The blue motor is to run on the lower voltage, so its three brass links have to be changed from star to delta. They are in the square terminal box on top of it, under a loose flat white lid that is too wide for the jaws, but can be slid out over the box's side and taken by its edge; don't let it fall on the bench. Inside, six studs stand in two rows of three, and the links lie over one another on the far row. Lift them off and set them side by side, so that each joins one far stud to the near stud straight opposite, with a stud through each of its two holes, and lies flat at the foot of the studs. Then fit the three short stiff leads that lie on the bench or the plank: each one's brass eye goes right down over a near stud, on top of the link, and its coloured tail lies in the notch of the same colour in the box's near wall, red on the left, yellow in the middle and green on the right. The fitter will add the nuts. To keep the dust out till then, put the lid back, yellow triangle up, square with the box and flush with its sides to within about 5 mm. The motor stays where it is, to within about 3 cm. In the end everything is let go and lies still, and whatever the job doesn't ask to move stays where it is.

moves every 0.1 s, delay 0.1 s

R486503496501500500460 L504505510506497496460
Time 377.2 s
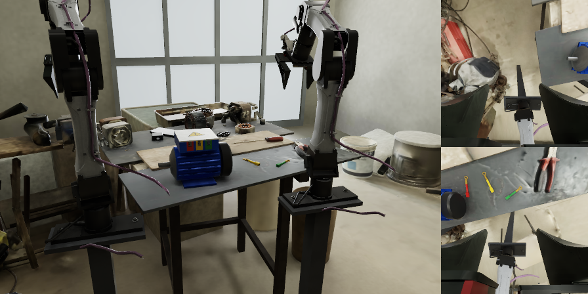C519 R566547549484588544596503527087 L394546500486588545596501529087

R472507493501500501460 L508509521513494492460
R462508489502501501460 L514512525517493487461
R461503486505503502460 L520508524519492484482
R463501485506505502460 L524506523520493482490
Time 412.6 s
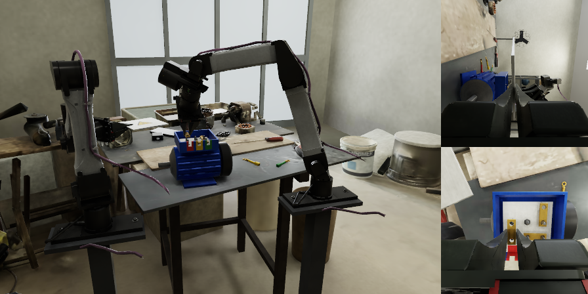C519 R473580521479575562596504528015 L425576529557501582499400503004

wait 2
R501504500
R501506500500500499490
R501510500500500498490
R501513500499500497490
R501515500499500496490
R501518500499500495490
R501521500499500495490
R501523500499500494490
R501523500499500494490
R501523500499500494490
R501522500499500494490
R502522500499500494490
R502518500499500495490
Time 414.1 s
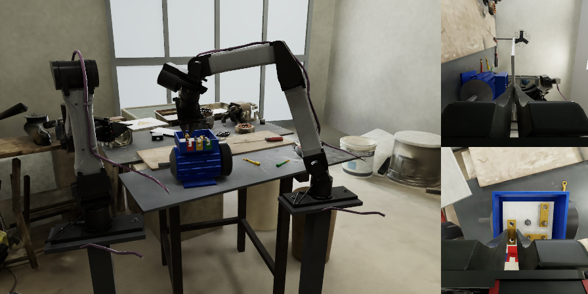C519 R472583521480576562596502528015 L425576529557501582499400503004

R502513500499500497490
R502512500499500497490
R502512500499500497490
R502501500500500500490
R502490499501500503490
R502491499501500503490
R502491499
R502491500
R502491499
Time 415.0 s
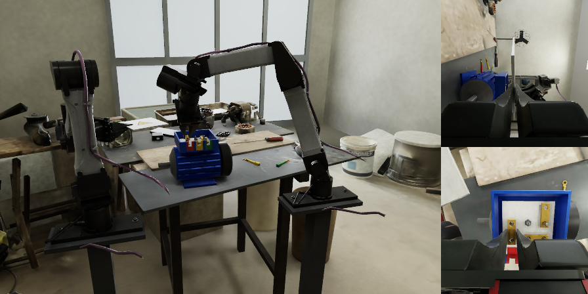C519 R472583521480576562596502528015 L425576529557501582499400503004

R502491499
R502491500
R502491500
R501491500
R500489500
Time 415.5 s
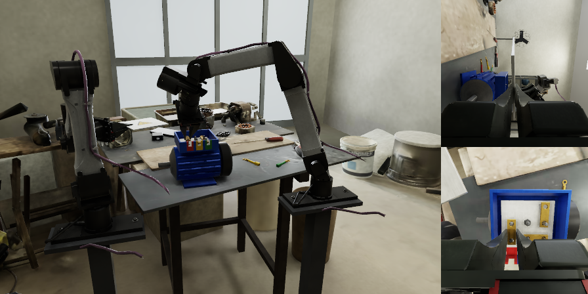C519 R473584521480576562596502528015 L425576529557501582499400503004

R500489500
R500491500
R500494500
hold
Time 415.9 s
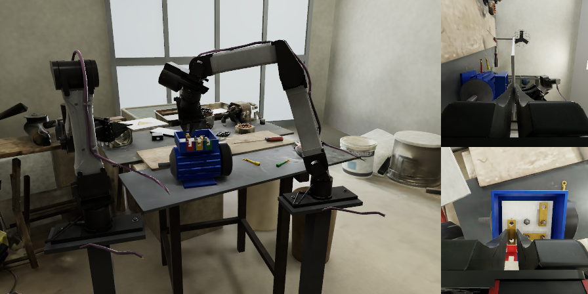C519 R473581521478575562596504528015 L425576529557501582499400503004

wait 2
R499503500500500499490
R499506501
R499509501499500497490
R499512500499500497490
R499513500499500496490
R499516501499500495490
R499519500499500495490
R499521501499500494490
R499520500499500494490
R499520500499500494490
R499518500499500495490
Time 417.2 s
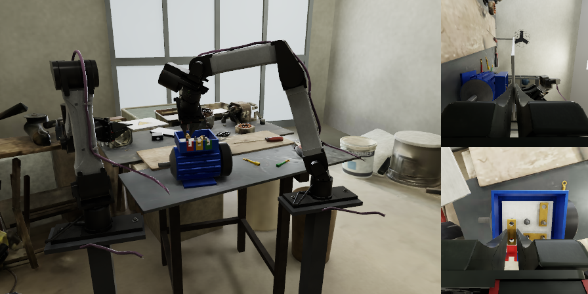C519 R473582521479576562596504528015 L425576529557501582499400503004

R499517500499500495490
R499517500499500495490
R500514500499500496490
R500507500
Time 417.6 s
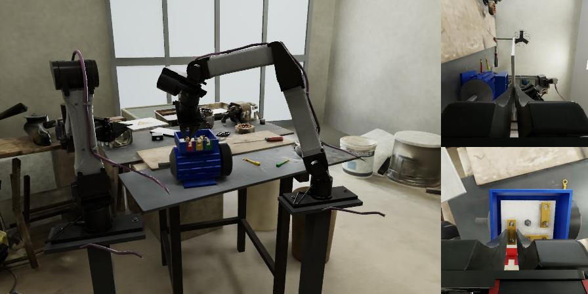C519 R473586521482577561596500528015 L425576529557501582499400503004

hold
hold
hold
R500500500500500500514
R500500500500500500510
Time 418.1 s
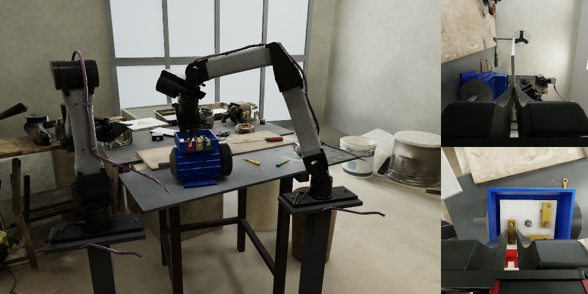C519 R473586521482577561596500528016 L425576529557501582499400503004

R500500500500500500508
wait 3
R500488500501500503500
R500476500501500507500
R500465500502500510500
R500455500503500513500
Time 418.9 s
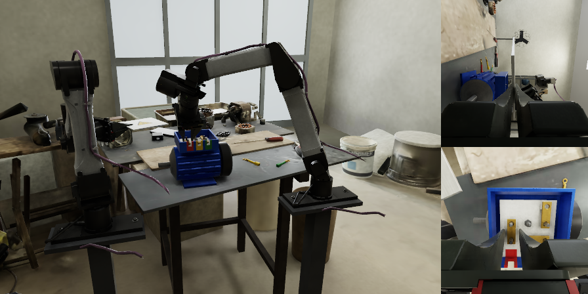C519 R473585521482577561596500528025 L425576529557501582499400503004

R500450500503500514500
R500451500503500514500
R501464500503492510500
R503475500503484506500
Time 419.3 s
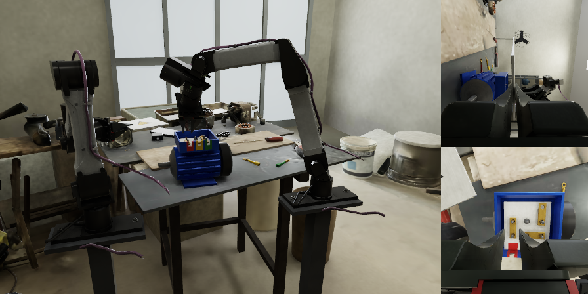C519 R472576521474573563595509529025 L425576529557501582499400503004

R507485498502477502500
R512495496501473498500
R512498497501471497500
R512498496501470497500
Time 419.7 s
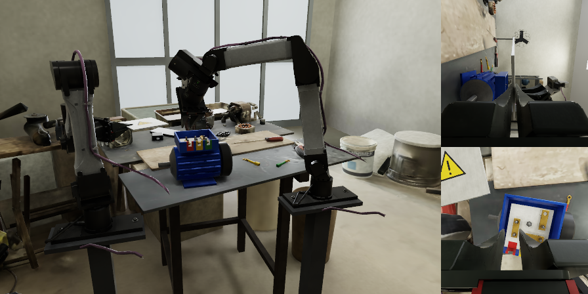C519 R473574521459570558586510549025 L425576529557501582499400503004

R511497495502469497500
R510496494502469498500
R509496493502469498500
R508496493502468499500
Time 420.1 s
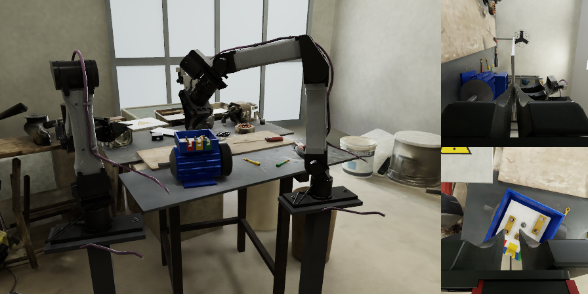C519 R476575521448572547571505571025 L425576529557501582499400503004

R507496492502468500500
R507496492501468500500
R507495491501467501500
R506495491502467501500
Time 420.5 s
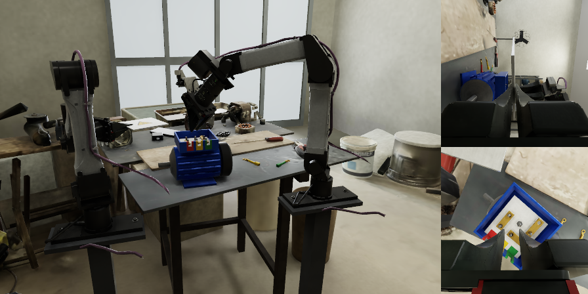C519 R478577521440574532549502587025 L425576529557501582499400503004

R506494490502467502500
R506494490502467502500
R508494489502467502500
R508494489501467502500
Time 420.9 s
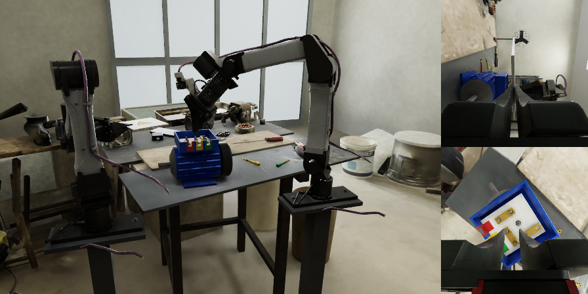C519 R480578521436575516523499597025 L425576529557501582499400503004

R506494489501467503500
R504492491502467504500
R500491492502466505500
R497491494502466505500
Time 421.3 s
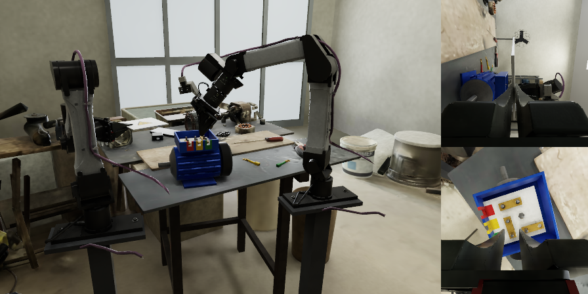C519 R484579519437578498495499600025 L425576529557501582499400503004

R494495495501475506500
R493497496501483507500
R494498496499490507500
R496501497498494506500
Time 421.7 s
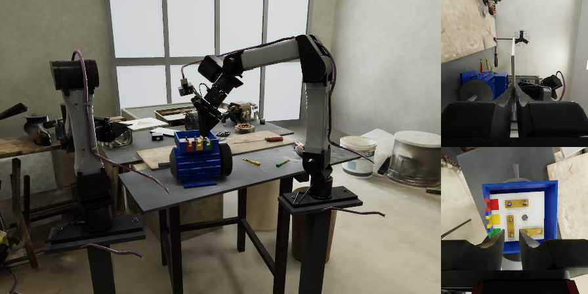C519 R483580519438577488477496597025 L425576529557501582499400503004

R498503497497496505500
R501505496497497503500
R501503496497497503500
R501501496497497503500
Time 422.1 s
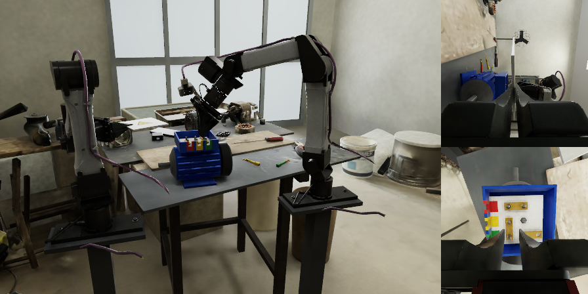C519 R483581519437576488476495597025 L425576529557501582499400503004

R501500496497497503500
R501500496497498503500
R500499496497498503500
R500497496498498502500
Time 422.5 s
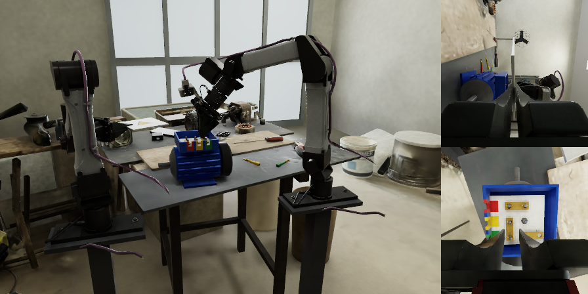C519 R483582519436576485474497597025 L425576529557501582499400503004

R500496498
R500497499
R500497500
R500497500
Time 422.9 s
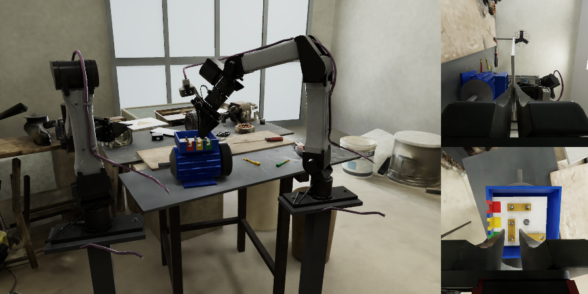C519 R483582518435575484473498596025 L425576529557501582499400503004

R500497501
R501498501
R500497501
R500498500
R500498500
R500498500
R500498500
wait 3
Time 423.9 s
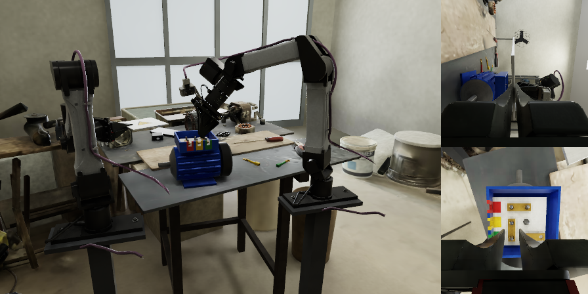C519 R483581518435574484473498596025 L425576529557501582499400503004

R501503501500500499500
R502506501499500498500
R502509501
R501511501498501497500
R501513501498501496500
R501516501498501496500
R501519501497500495500
R501520501497500495500
R501520501497500495500
R501519501497501495500
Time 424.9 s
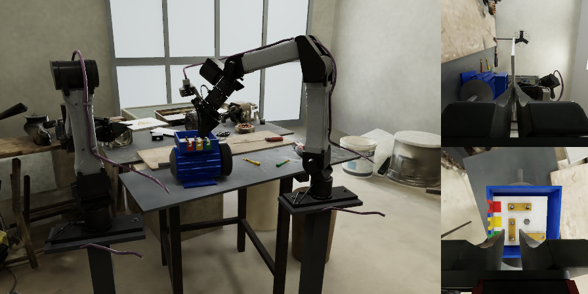C519 R483582518436575483473498596025 L425576529557501582499400503004

R501517501497501495500
R501517501497501495500
R501514501498500496500
R501508501
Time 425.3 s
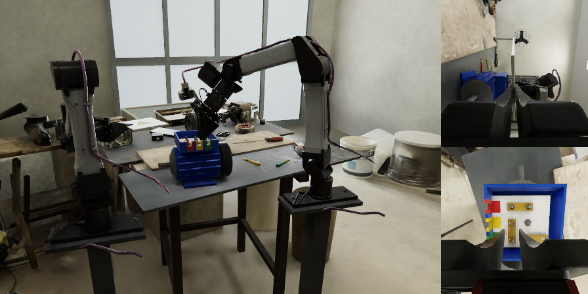C519 R483585518438576482473501596025 L425576529557501582499400503004

R501503501
R501502500
R501502500
R501502500
R501502500
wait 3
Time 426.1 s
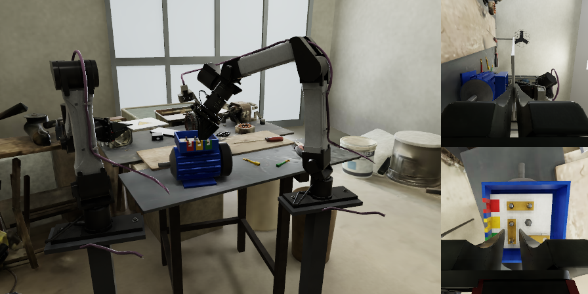C519 R483586518439577482473502596025 L425576529557501582499400503004

hold
R500502500
R500503500499500499500
R500503500
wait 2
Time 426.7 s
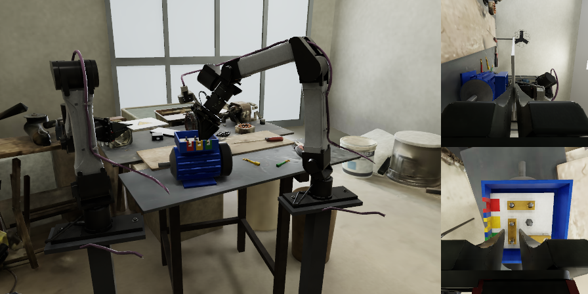C519 R483587518439577481473502596025 L425576529557501582499400503004

hold
R499501501500500500475
R499501501500500500475
R499501500499501500486
R499501500499501500486
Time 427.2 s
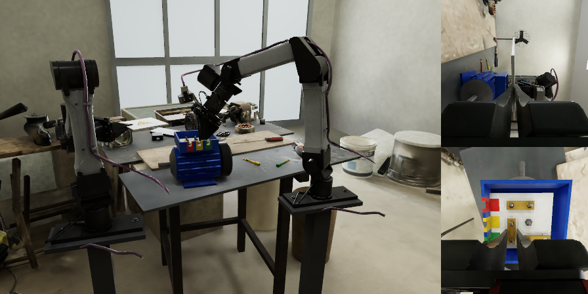C519 R483587518439577482473502596015 L425576529557501582499400503004

R499501500499501500485
R499489500501500503490
R500477500504500506490
R500466500505500509490
R500455499507500511490
R500450499508500513490
R499450500508501513490
R498460501506509510490
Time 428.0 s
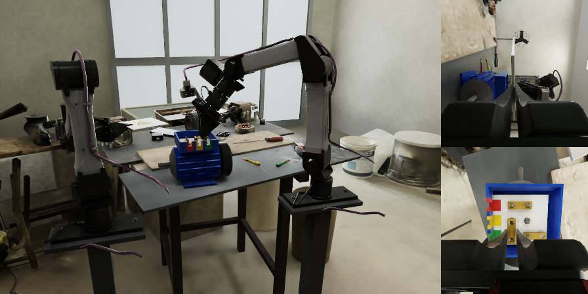C519 R484580518435574484473496596015 L425576529557501582499400503004

R497470503504517508490
R497477504502523506490
R500485499499526504490
R500487499498527503490
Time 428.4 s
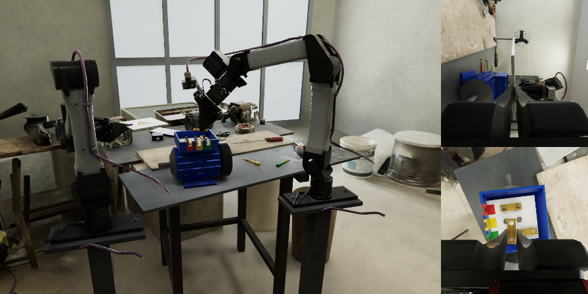C519 R482577520430572498491494599015 L425576529557501582499400503004

R500486500498529504490
R500485502499529504490
R500484502499530505490
R500483503499530505490
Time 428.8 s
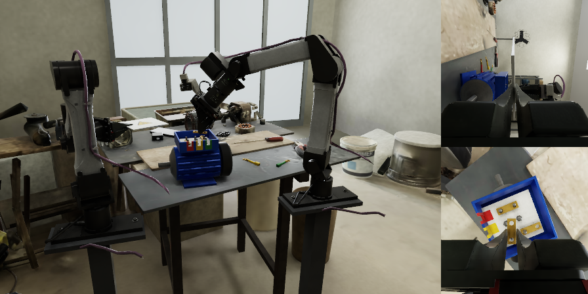C519 R482579520434574514517497598015 L425576529557501582499400503004

R499483503500530506490
R499483504500531506490
R499483505500531506490
R498484505500531506490
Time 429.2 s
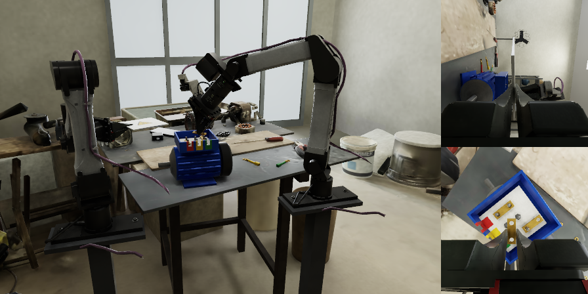C519 R482579520440574530544499590015 L425576529557501582499400503004

R497485506500531506490
R494484507501530506490
R493482508501530506490
R492480508502531507490
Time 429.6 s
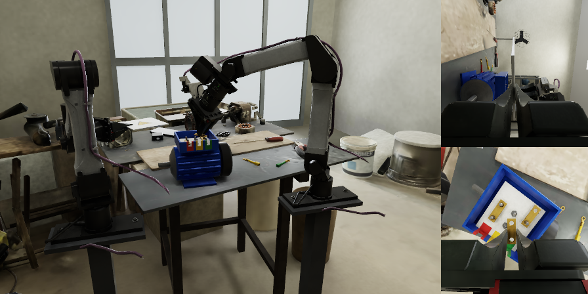C519 R483581520453577543567500574015 L425576529557501582499400503004

R491480507502531508490
R491480507502531509490
R491481507502531509490
R490481507503530509490
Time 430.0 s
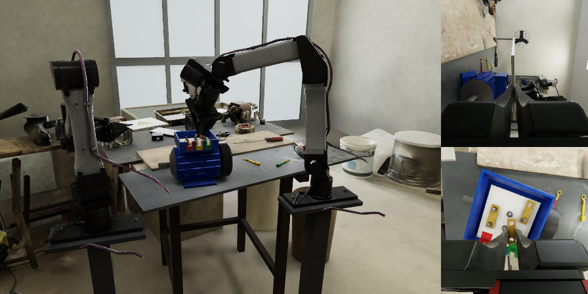C519 R483582521469579553585499552015 L425576529557501582499400503004

R490481506503530509490
R489484505504522510490
R489486505505514510490
R489489504505507509490
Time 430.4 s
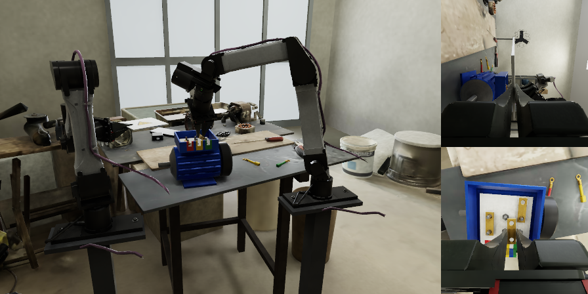C519 R483583522481579558595500531015 L425576529557501582499400503004

R490490503505504507490
R492492502505502505490
R495493501504501504490
R496493500504501503490
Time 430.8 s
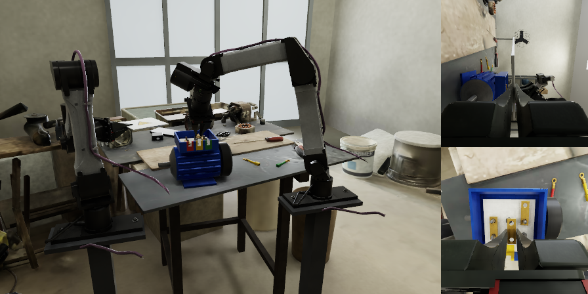C519 R481582523479577560596504528015 L425576529557501582499400503004

R498493499504501502490
R497492499504500502490
R497492499504500502490
R498492499504500502490
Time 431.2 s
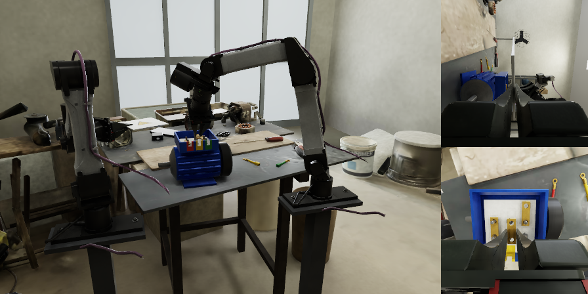C519 R481582522479577560596504528015 L425576529557501582499400503004

R498493500503500502490
R499494501
R500494501
R500495500
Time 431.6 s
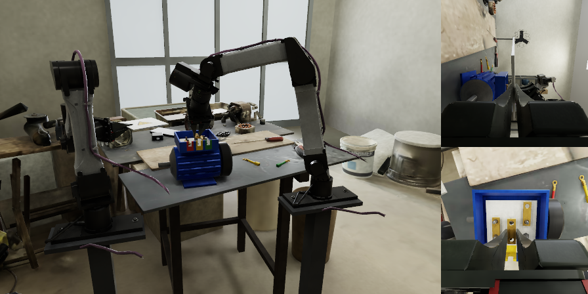C519 R481582523479576562596503528015 L425576529557501582499400503004

R500495500
R500496499
R500496499
R500496499
R500496500
R500496500
R500498500
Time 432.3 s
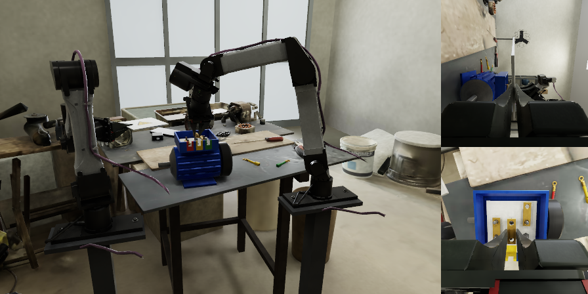C519 R480581522479575563596504528015 L425576529557501582499400503004

hold
hold
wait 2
R500503499
R499506498499500498490
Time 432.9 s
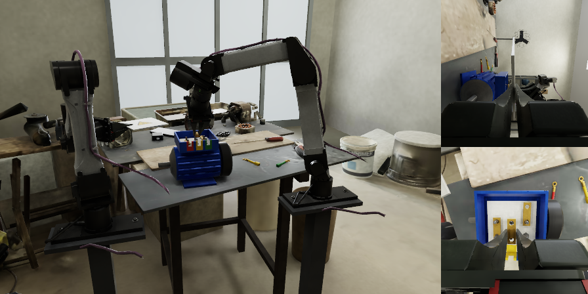C519 R480581523478575563596505528015 L425576529557501582499400503004

R500508498
R499510499499500497490
R500512499499500496490
R499515499499500495490
R499518499498500494490
R499520499498500494490
R499519499498500494490
R500517499498500495490
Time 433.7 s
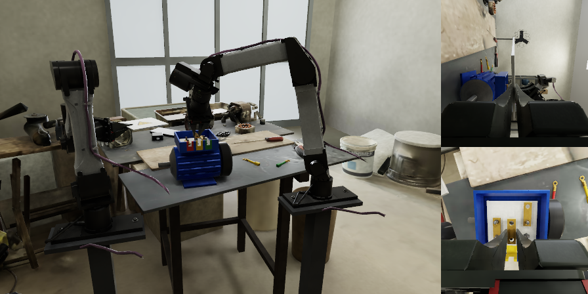C519 R480582522479575562596504528015 L425576529557501582499400503004

R500516499499500495490
R500516499499500495490
R500516499498500495490
R500516499498500495490
R500513499499500496490
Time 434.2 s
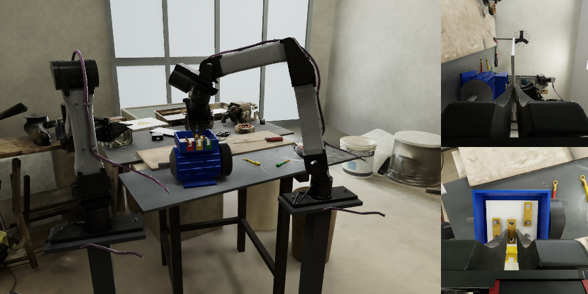C519 R480584522480576562596502528015 L425576529557501582499400503004

R501509499499500497490
R501503500
hold
hold
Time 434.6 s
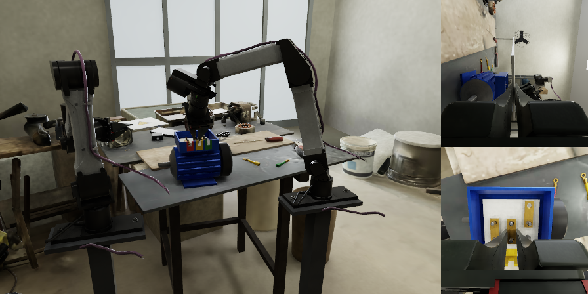C519 R480586522482577561596500528015 L425576529557501582499400503004

hold
R500500500500500500514
R500500500500500500510
R500500500500500500508
hold
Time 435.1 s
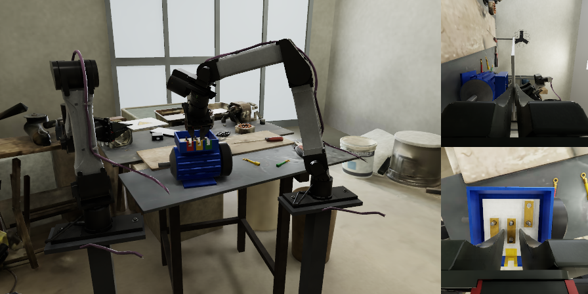C519 R480586522482577561596500528025 L425576529557501582499400503004

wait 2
R500488500501500503500
R500476500502500507500
R500465500503500510500
R500454500503500513500
R500451500504500514500
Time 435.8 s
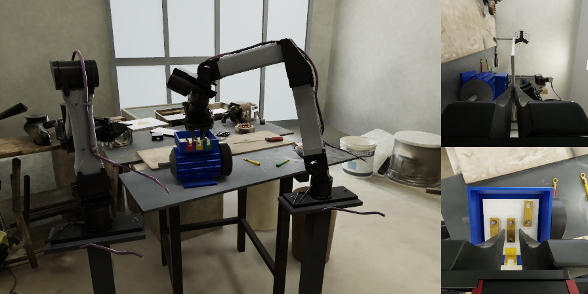C519 R481583522480576562596502528025 L425576529557501582499400503004

R499452500504500514500
R503469511502500509500
R506481519501501504500
R508489523501500501500
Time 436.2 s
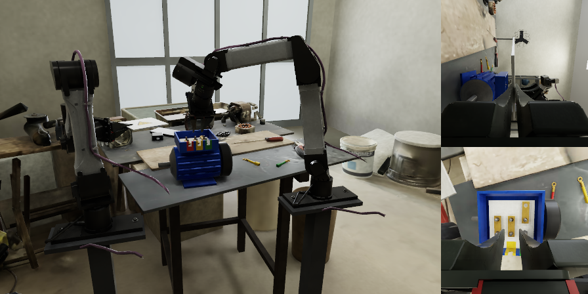C519 R482578523477574563596507528025 L425576529557501582499400503004

R506490519
R504493515501499501500
R504497512500499500500
R504500512
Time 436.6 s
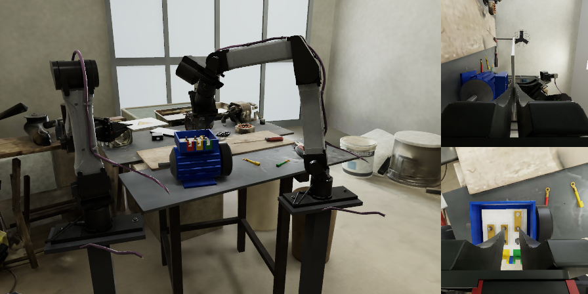C519 R484577528479574564596505526025 L425576529557501582499400503004

R504502512499499500500
R504504510
R503503507
R502505505
